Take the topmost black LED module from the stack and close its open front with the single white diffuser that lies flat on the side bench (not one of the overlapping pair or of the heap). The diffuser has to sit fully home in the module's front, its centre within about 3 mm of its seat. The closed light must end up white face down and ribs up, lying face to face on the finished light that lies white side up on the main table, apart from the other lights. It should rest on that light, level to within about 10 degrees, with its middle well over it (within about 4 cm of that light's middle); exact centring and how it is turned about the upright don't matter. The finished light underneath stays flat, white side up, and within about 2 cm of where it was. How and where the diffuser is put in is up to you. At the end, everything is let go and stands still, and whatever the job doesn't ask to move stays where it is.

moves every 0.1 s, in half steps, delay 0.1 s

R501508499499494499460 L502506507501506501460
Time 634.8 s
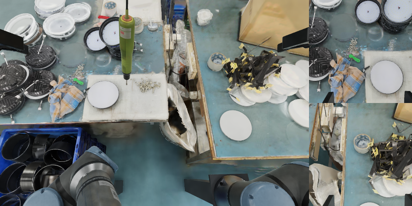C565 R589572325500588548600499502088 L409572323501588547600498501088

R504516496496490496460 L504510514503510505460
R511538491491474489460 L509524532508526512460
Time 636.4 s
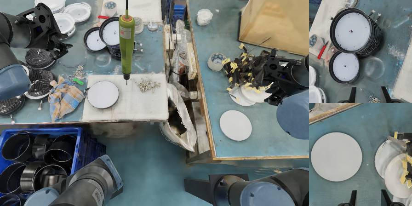C565 R604626313517598511524485596034 L422606367523576561524556421034

R535626470468416463500 L542600624527602548500
R527598476476434473500 L541600622527600548500
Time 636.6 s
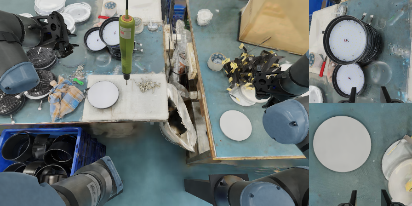C565 R606634311523597508504491600034 L424612374528575560501562421034

R520574483481450480500 L539598621525598547500
R514548488488468486500 L536590610524590543500
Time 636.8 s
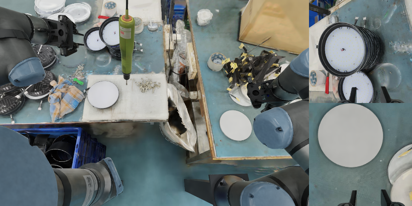C565 R607640310528596506490496599034 L426618382533575557479565427034

R508528494494482492500 L534582600522580538500
R504516496496490496500 L527564578517564529500
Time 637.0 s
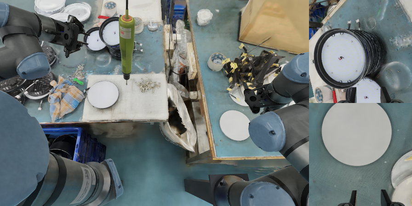C565 R608643309530595506484499599034 L428623388536576554460565436034

R501508499 L522548560513548522500
R500504500 L513532539509532514500
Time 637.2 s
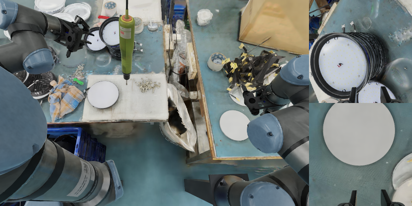C565 R608643309530595506483500599034 L430627393539576552448565444034

L508520524505518507500
L505510512503510503500
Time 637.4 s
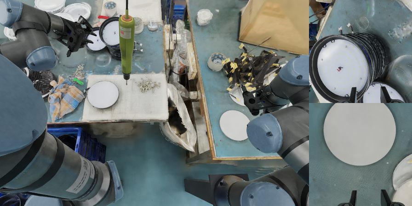C565 R608643309530595505482500598034 L431629395540576551443564448034

L502506507
L502502504
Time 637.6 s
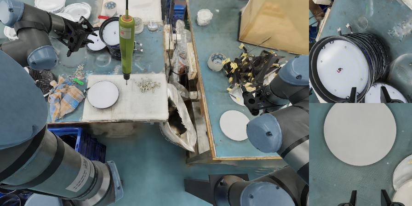C565 R608644309530595505482500598034 L431629395540576551442564450034

hold
hold
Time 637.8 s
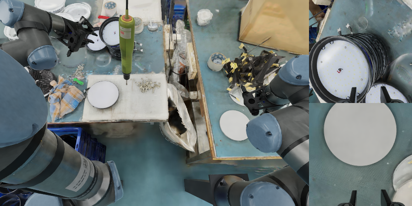C565 R608644309530595505482500598034 L431629396541576551442564450034

hold
hold
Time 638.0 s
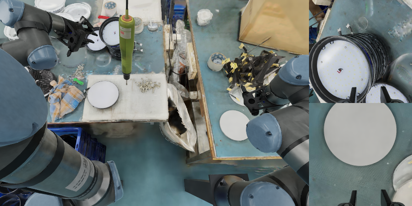C565 R608644309530595505482500598034 L431629396541576551442564450034

hold
R506508503499496504526 L503510503
R510516507498490509526 L507520507
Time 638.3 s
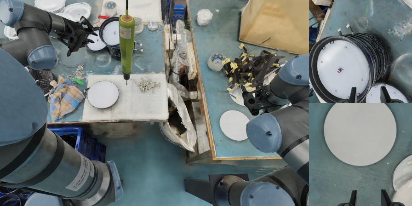C565 R608644309530595505482500598034 L431629396541576551442564450034

R522538514493478523526 L514542518
R535556521489466533525 L520564526501500501500
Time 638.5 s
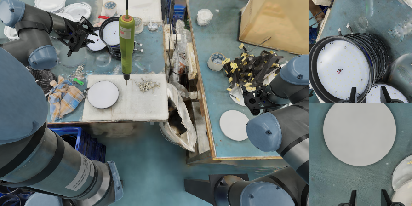C565 R609645310528596505479500598049 L431631397541576551442565450034

R544576526485458543511 L526576534
R550590531484452548500 L529582537
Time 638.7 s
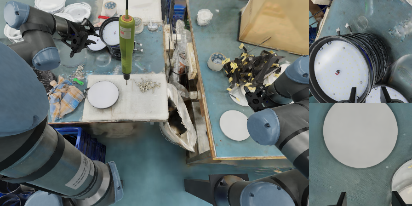C565 R611649310520598504472502596060 L433635398541576551442565450034

R543604530487458542500 L529574534
R537618525491466534500 L526560531
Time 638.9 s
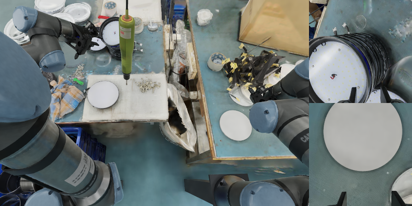C565 R614654312510599502463502593060 L435640400541576551442565451034

R525622517496478523500 L518544525
R515622511498486514500 L514530518
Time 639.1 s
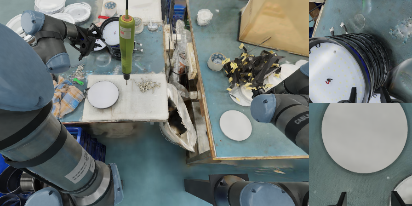C565 R616661314503600500456501590060 L436643402541576551442565451034

R509604502499494507500 L508520512501500501466
R504586498 L505512507501500501466
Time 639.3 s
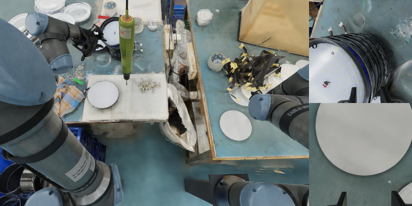C565 R617668315501600500454500589060 L437645403541576551442565451034

R501560496 L502506504501498501466
R500542497
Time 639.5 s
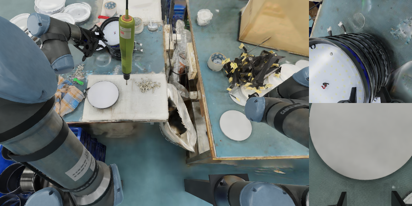C565 R617673315500600500454500589060 L437645404540576552442565451021

R500524497 L500502500500498500479
R500514497 L499502499499500501490
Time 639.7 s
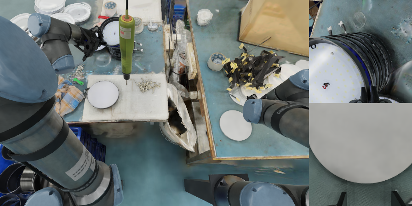C565 R617675315500600500454500589060 L437645404540575552442565451010

R500508497 L499504499499500501490
R500504497 L499502499499500501491
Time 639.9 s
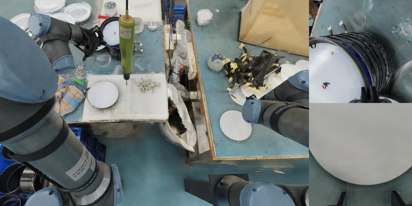C565 R617676315500600500454500589060 L437645404540575552442565451010

hold
hold
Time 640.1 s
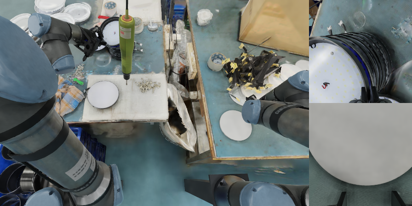C565 R617676315500600500454500589060 L437645404540576552441564451010

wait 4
R499500501500496500500 L498496496
R497502503 L497492495
R487502499500488500500 L492474485
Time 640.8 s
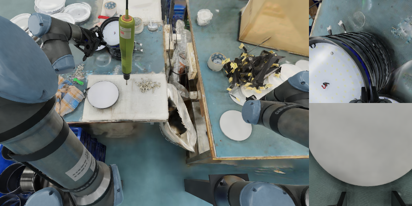C565 R617676314500600500453500588060 L437645404540576552441564451009

R477502498500482500500 L487458478
R461502495500474500500 L472432459
